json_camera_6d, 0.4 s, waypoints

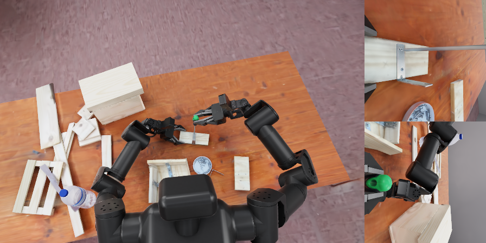R 69 -11 1088, -92 23 31, -9 -91 40, 25. L 3 81 1286, 83 31 47, -12 91 -40, 64. Camera 1226, -2 -41 -91
{"right": {"position": [0.069, -0.011, 1.088], "rotation": [-0.378, -0.340, -0.861, -0.094, -0.911, 0.401], "gripper": 0.025}, "left": {"position": [0.003, 0.081, 1.286], "rotation": [0.549, -0.273, -0.790, -0.119, 0.910, -0.397], "gripper": 0.064}}

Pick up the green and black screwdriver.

{"right": {"position": [0.069, -0.009, 1.093], "rotation": [-0.378, -0.340, -0.861, -0.092, -0.912, 0.400], "gripper": 0.000}, "left": {"position": [0.003, 0.081, 1.286], "rotation": [0.548, -0.273, -0.791, -0.118, 0.910, -0.397], "gripper": 0.024}}
